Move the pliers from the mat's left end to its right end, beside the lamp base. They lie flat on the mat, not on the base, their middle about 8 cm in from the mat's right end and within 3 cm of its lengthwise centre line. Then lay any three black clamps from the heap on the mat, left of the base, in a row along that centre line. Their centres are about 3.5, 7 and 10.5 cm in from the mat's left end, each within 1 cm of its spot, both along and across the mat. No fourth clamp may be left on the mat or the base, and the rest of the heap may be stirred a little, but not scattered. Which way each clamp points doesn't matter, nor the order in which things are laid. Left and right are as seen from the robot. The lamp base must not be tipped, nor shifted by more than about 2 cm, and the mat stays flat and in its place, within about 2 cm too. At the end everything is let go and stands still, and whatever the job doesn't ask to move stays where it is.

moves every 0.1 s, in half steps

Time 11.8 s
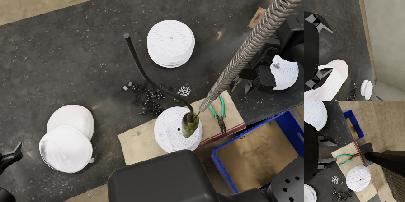C574 R577714321488592463401490509045e621644282 L384707279512559580599498486107e439701187

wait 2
L505500505e500500502
L516498522502506498500e496500507
L535494547504512499500e490502518
L553490569504518499500e486502528
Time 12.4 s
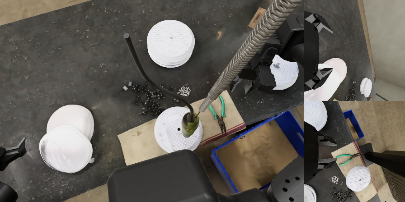C574 R577714321488592463401490509045e621644282 L388707285517558580598498481107e437701189

L574486584507524497500e482502535
L590482595508530500500e479500540
L609480600506534499500e476498546
L625478601506536499500e472496551
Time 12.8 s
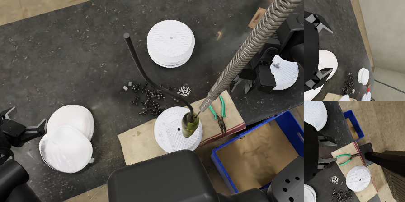C574 R577714321488592463401490509045e621644282 L404704300531554578593498464107e434701196

L641480596506538501500e474494556
L652486584503542505500e473492558
L659492569501544506500e471488559
L660498555498542508500e471486559
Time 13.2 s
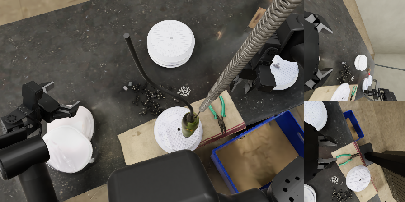C574 R577714321488592463401490509045e621644282 L437702318553554566578501437107e428700208

L660508537496542509500e471484557
L656518518495542513500e472480553
L641532500493540515500e473480549
L628542485490538516500e474478545
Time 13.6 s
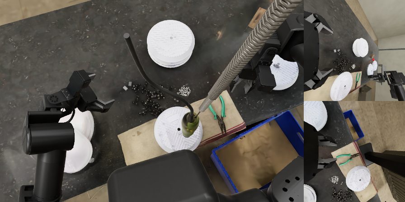C574 R577714321488592463401490509045e621644282 L467707321564561547557503418107e423696217

L610552475490534518500e474476543
L592558465489532520500e475476538
L573562459489528520500e477478532
L556562457489524520500e479478528
